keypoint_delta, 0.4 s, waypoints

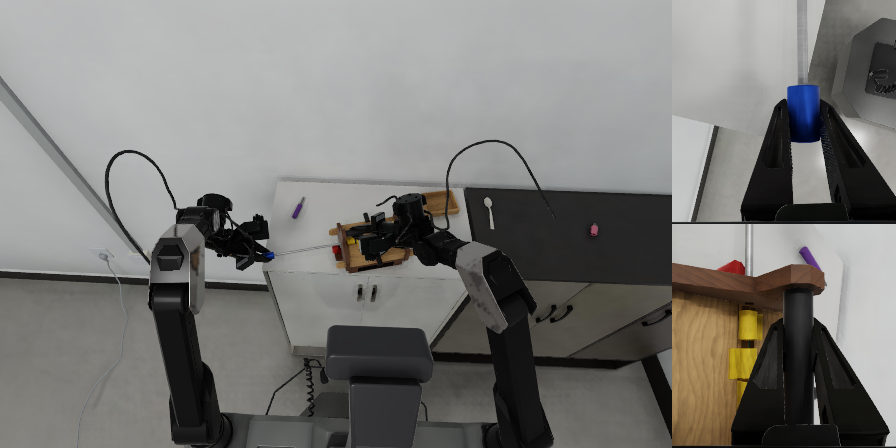R 50 812 526, -80 46 37, -13 -74 66, 17. L -178 855 480, 63 77 13, 19 1 -98, 18. Camera 927, 0 83 56, 100 0 0

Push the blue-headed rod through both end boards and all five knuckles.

R501503501499494507503520486 L507502501499499517505500482
